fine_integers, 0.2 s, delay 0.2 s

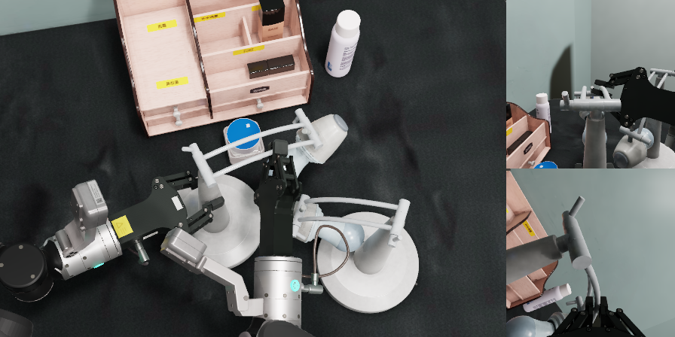R 486 -17 237, 98 -14 12, -17 -35 92, 8. L 464 75 157, 35 -93 -13, -93 -36 0, 30. Camera 181 49 1003, 34 -4 -94, -11 -99 0
48582,-1741,23674,14046,8151,14424,774,46448,7466,15695,15830,-10926,13934,3007

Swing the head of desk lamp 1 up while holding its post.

48381,-1029,27960,10715,8471,13638,404,46462,7557,15695,15829,-10906,13957,1800
